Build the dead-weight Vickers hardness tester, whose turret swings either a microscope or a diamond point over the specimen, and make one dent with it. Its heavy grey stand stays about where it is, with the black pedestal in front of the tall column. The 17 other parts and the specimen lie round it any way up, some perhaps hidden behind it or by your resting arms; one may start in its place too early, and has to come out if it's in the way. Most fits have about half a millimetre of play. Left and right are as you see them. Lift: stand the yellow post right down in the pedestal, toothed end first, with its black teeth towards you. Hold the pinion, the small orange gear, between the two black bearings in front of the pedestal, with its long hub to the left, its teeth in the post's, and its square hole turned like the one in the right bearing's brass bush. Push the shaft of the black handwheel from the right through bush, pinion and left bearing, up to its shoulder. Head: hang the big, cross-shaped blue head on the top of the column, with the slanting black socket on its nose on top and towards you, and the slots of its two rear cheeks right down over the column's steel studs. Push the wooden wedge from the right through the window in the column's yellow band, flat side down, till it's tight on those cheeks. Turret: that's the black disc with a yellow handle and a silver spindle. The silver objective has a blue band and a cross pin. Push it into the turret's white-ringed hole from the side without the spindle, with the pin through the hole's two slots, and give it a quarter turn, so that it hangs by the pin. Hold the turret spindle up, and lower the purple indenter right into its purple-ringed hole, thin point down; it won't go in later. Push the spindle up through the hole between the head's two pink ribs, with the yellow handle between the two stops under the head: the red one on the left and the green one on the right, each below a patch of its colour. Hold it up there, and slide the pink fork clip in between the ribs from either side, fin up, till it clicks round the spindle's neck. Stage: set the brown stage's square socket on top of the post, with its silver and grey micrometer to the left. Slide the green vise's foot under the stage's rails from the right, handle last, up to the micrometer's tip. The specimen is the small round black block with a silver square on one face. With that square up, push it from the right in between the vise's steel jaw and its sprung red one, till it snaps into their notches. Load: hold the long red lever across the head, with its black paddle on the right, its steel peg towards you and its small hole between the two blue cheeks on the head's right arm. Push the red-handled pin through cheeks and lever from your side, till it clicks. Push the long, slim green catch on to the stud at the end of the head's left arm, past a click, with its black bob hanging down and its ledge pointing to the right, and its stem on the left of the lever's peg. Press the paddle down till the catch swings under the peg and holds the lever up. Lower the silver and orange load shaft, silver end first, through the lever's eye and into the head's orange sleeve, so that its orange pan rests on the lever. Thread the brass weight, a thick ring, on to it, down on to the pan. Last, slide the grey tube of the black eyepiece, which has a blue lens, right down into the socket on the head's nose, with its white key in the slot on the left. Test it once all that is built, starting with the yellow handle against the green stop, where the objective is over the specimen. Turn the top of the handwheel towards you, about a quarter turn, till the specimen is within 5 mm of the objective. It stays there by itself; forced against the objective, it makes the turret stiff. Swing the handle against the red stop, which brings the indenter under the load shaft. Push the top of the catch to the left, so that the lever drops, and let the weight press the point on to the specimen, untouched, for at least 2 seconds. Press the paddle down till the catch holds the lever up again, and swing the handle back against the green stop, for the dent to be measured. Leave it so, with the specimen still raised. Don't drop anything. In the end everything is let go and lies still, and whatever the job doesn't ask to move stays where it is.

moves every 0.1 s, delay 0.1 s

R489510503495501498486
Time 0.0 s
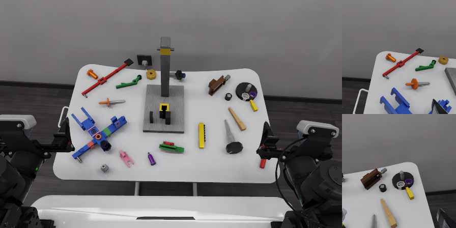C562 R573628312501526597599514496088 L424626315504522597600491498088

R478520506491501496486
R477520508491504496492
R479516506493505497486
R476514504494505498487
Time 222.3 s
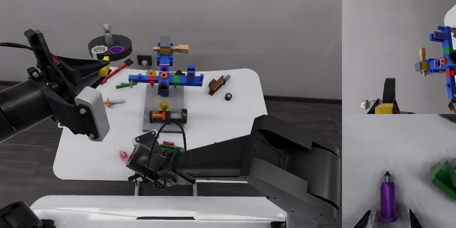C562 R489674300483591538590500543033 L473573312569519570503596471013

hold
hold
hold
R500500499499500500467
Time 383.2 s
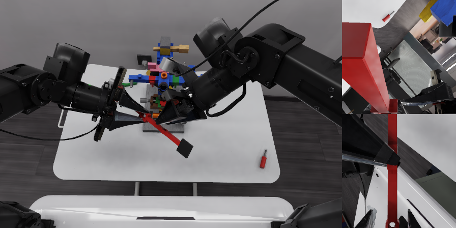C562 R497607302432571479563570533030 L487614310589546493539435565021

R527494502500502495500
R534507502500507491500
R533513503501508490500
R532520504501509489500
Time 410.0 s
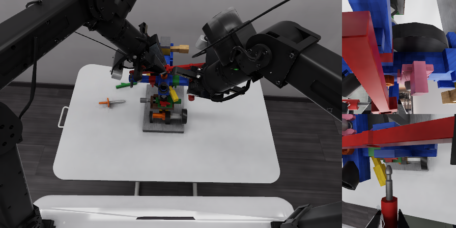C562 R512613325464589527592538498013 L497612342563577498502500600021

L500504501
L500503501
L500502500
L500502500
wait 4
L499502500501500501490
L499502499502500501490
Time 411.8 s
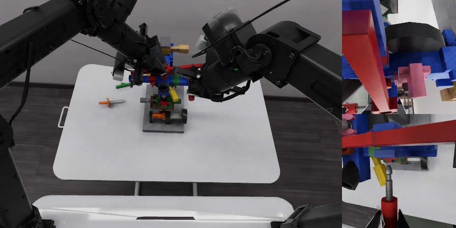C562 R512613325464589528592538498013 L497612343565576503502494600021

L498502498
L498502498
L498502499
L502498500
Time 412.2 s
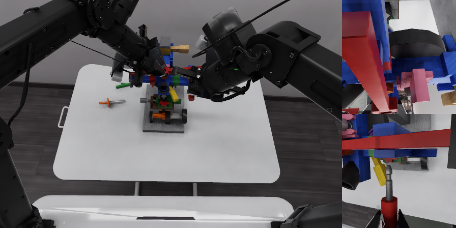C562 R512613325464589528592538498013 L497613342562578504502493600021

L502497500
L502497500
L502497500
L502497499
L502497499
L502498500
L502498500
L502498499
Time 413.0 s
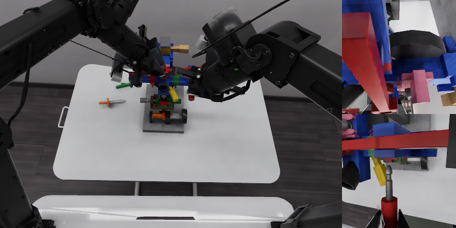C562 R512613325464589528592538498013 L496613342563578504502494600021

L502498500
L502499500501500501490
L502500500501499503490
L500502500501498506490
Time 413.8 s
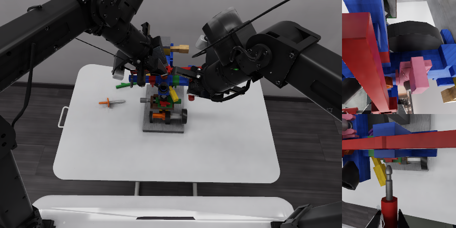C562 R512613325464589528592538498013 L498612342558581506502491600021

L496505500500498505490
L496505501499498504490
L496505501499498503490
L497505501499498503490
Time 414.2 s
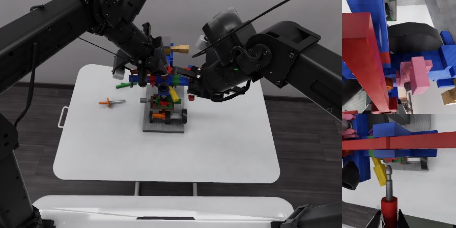C562 R512613325464589528592538498013 L498613342556582506502491600021

L497503501
L498502501
hold
hold
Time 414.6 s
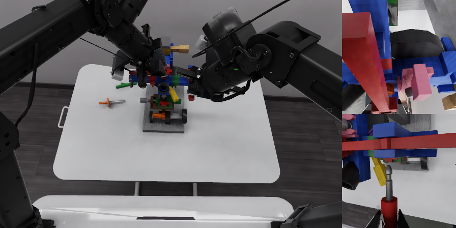C562 R512613325464589528592538498013 L497614342554584506501491600021

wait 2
R501500501
R502500502499500500490
R501499503
R500500503
R500502503
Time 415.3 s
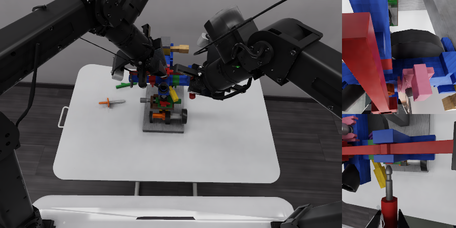C562 R513612326463589528592539497013 L497614342554584507501491600021

R500502504
R500501505
R500501505
R500501506
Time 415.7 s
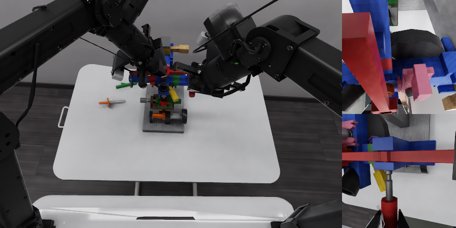C562 R513613328463589527592539497013 L497614342554584507501491600021

R500500506
R500500505
R500500502
hold
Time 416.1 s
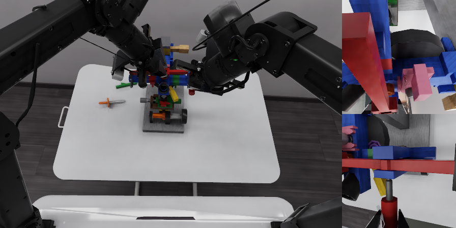C562 R513613329464589527592539497013 L497614342554584507501491600021

hold
R500500502
R500500503500499500490
R501499507
R501499509
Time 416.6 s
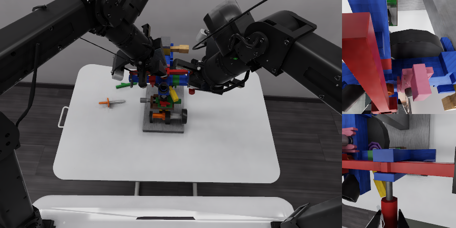C562 R513613330464589526592538497013 L497614342554584507501491600021

R501499511502500500490
R501499510
R501498509
R500498510502501501490
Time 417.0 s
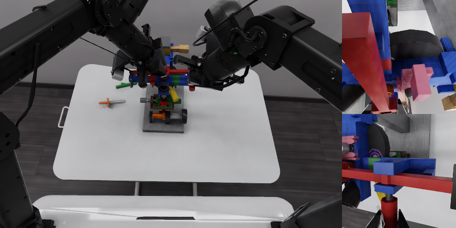C562 R513613332463589526592539498013 L497614342554584507501491600021

R501498511
R501498511
R501498507
R501498506503501500490
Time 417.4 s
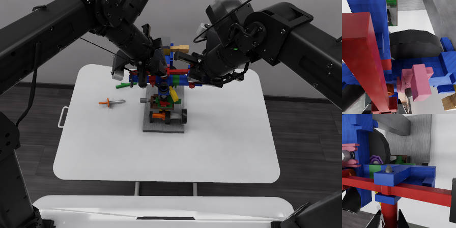C562 R513613334462589526592540498013 L497614342554584507501491600021

R501498506503501500490
R501498506503501499490
R501498506503501499490
R501498506503501500490
R501498506503501500490
R500498506
R500498505
R500498505
R500498505
R500498505
R500498505
R500498505
R500498505
R500498505
R500499505
R500498504
R500499502501501500504 L500500500500500500514
R500500500500500500500 L500500499500500500512
R500500500500500500522 L497496499500500500510
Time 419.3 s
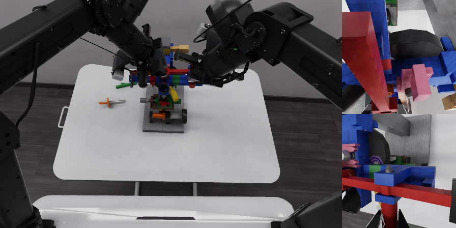C562 R513613334463589526592539498014 L497614342555583506501491600031

R500500501500500500522 L493492500
R501497493497499500514 L489487499
R502496482493497500500 L487483498
R505489478493497500500 L487482497
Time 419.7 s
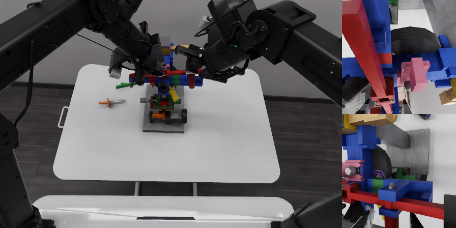C562 R514610338463587533592539498034 L495610342555583506501492600031

R508484476493497500500 L488483497
R521493475492498498500 L480490506500498502500
R532506475491499496500 L472496516500495503500
R533513476490499495500 L471501519500494503500
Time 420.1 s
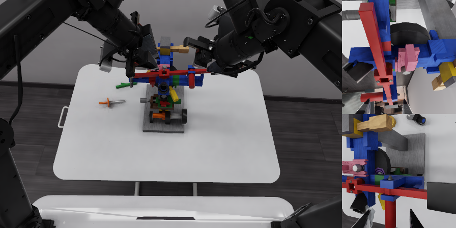C562 R522604337466587536593537497034 L489604344555583509498491600031

R530518478491498496500 L475513520499494504500
R530523479491498496500 L478522521498494505500
R530524479492498496500 L478526524498493506500
R529523480493497497500 L478528524499494506495
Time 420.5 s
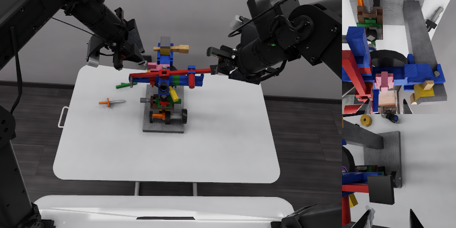C562 R535610335473590535595531494034 L480611351551586510490495599031

R528524480494497498500 L478528523500494506495
R526524480494497499500 L479529521499495506500
R525523480495496499500 L479531519499495506500
R525522480495495500500 L478533518498495506500
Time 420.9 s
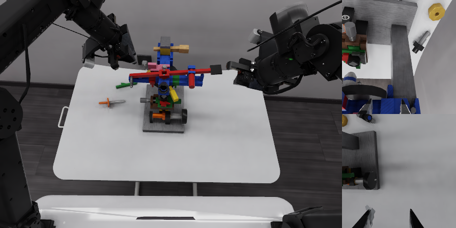C562 R549617334479591536597525493034 L474621359546588511484496599028

R524522480495495500500 L478532518499496506500
R524522480496495501500 L478533516498496507500
R524521480497494502500 L478534514498496507500
R523520481498494502500 L478533514498497506500
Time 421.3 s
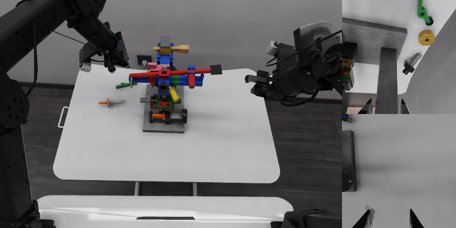C562 R560622332483591539598521495034 L468631364541591511479498598028

R521521481498494502500 L477534513498497506495
R521521481498494502500 L477535512498497507495
R520521482497494502500 L478534511499497507500
R506514484496494504500 L478535510498497507500
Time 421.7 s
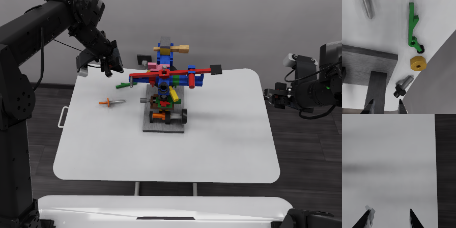C562 R576629329487589543599516497034 L460644368535593509475500597023

R492508486496495506500 L478534510498497506500
R485505487495496507500 L479532509498498506500
R485505487494496507500 L485521507500499505500
R486505487494497507500 L489518505500499504500
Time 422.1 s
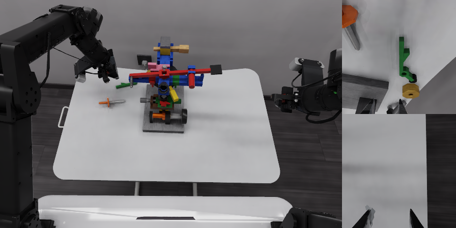C562 R578630329487589544599515499034 L454655371530595507472502596023

R485506487494497507500 L492518504500499504500
R489505489495498505500 L491520503499499504500
R493504492496499503500 L492517502499499504500
R497502495498499502500 L492513502500499503500
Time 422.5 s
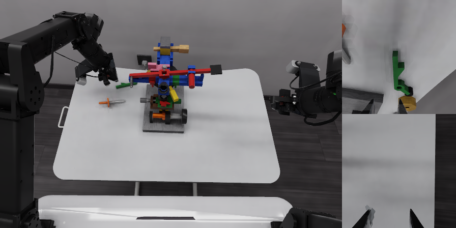C562 R575631327482590540598520500034 L453661372529595507472502596023

R498501498 L493511502
L493511501
L493512501499499503500
L494512501499499503500
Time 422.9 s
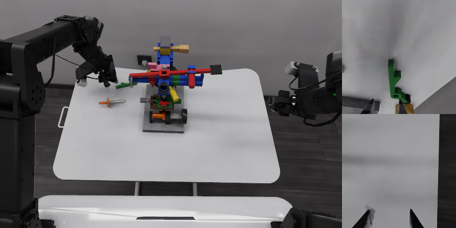C562 R574631326480590539598521501034 L452664373529595507471501596023

L494510501499499503500
L494505501500500503500
L494503501
L495502500
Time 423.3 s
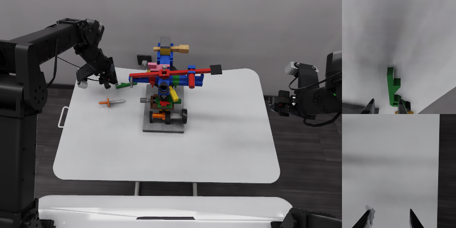C562 R574631326480590539598521501034 L451666373528596507471502596023

L495502500
L495502500
L495502500
L496502499
L498501499
hold
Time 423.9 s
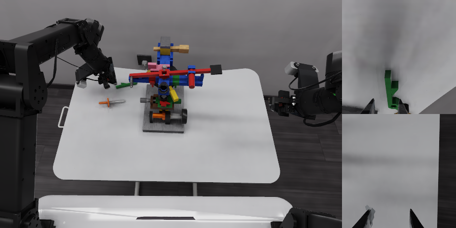C562 R574631326480590539598521501034 L450666374526596507471501596023

hold
hold
L503511500
L506521501
L507523502
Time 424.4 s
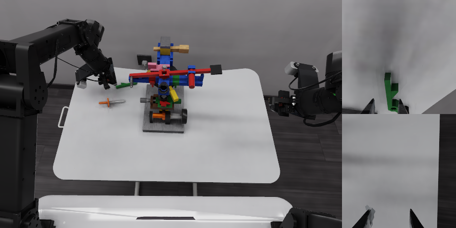C562 R574631326480590539598521501034 L451669373526596507471501596023

L506518502
L504509503
L502505502
L502502501
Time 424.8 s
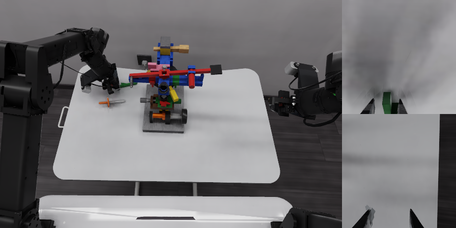C562 R574631326480590539598521501034 L452674374526596507472501596023

L502501501
hold
hold
hold
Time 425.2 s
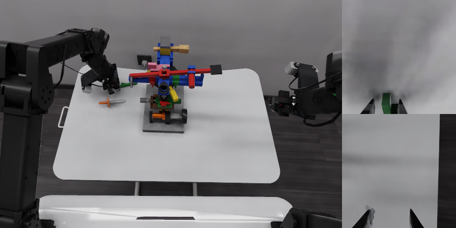C562 R574631326480590539598521501034 L452674374526596507472501596023

L500500501500499500476
L500500500500499500476
L500500500500500500489
L500500500500500500494
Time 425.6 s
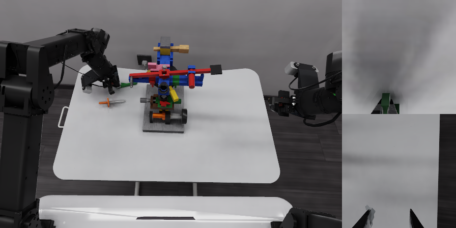C562 R574631326480590539598521501034 L452675374526596507471501596007

L500500500500500500494
L500500500500500500494
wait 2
L500488500
L499477500
L499468500
L500463501
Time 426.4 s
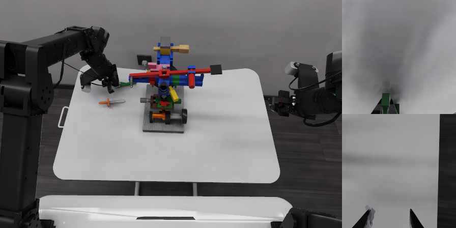C562 R574631326480590539598521501034 L452670374525597506471501596007

L500475500
L500488499
L500496499
L500496500
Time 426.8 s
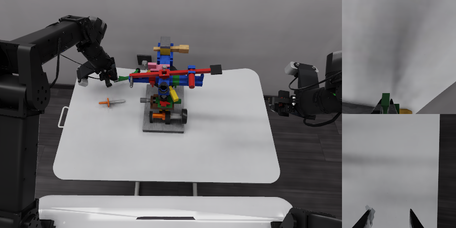C562 R574631326480590539598521501034 L452664374525597506471501596007

L500496500
L500496500
L500496500
L500497500
L500498500
hold
